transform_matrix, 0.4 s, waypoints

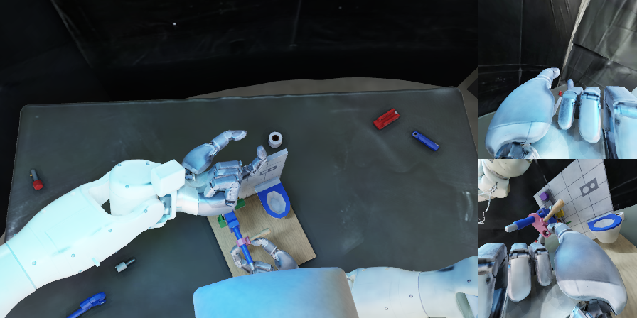R 306 28 125, 74 47 47, 40 -88 25, 16, tips -39 -84 195, -37 -106 195, -20 -77 98, -1 -80 91, 17 -86 81. L 448 12 344, 60 -70 39, -55 -71 -44, 30, tips -47 78 196, -45 116 196, -20 75 101, 1 78 94, 18 84 83. Camera 176 51 1037, 33 -2 -94, -6 -100 0
right matrix: -0.537 0.397 0.745 0.306 0.003 -0.882 0.471 0.028 0.844 0.255 0.472 0.125; gripper: 0.016; thumb: -0.039 -0.084 0.195; index: -0.037 -0.106 0.195; middle: -0.020 -0.077 0.098; ring: -0.001 -0.080 0.091; little: 0.017 -0.086 0.081
left matrix: -0.582 -0.549 0.600 0.448 -0.048 -0.713 -0.699 0.012 0.812 -0.435 0.389 0.344; gripper: 0.030; thumb: -0.047 0.078 0.196; index: -0.045 0.116 0.196; middle: -0.020 0.075 0.101; ring: 0.001 0.078 0.094; little: 0.018 0.084 0.083

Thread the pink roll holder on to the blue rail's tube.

right matrix: -0.537 0.397 0.744 0.306 0.003 -0.881 0.472 0.028 0.844 0.255 0.472 0.125; gripper: 0.033; thumb: -0.043 -0.076 0.199; index: -0.039 -0.112 0.197
left gripper: 0.033; thumb: -0.047 0.079 0.196; ring: 0.000 0.078 0.094
